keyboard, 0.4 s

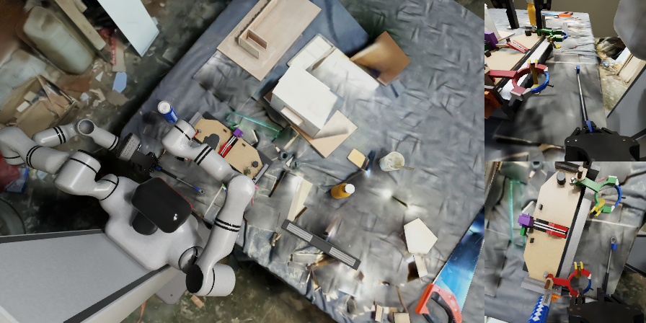R -204 1140 240, -13 99 8, -35 3 -94, 31. L -339 1289 199, 62 71 -33, -47 0 -88, 9. Camera 1321, 0 98 17, 100 0 0

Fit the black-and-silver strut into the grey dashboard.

R> d36 r9 s28 L> d15 r32 w10 e1 x9
